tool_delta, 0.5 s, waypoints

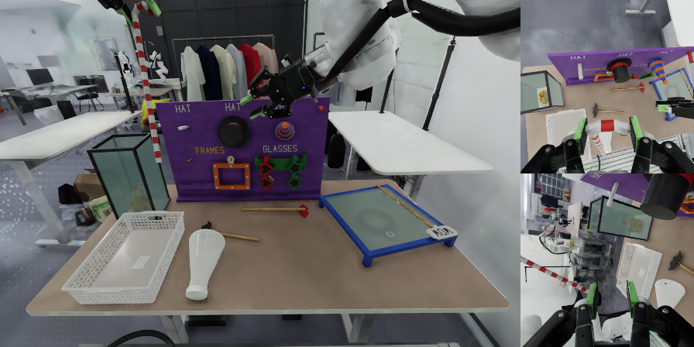R -34 139 604, -88 45 17, 48 84 26, 36. L -256 -67 617, 25 85 46, 97 -21 -14, 53. Camera 558, -2 48 88, 100 4 0

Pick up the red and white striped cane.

R474501485523469498501 L446599634449463479460
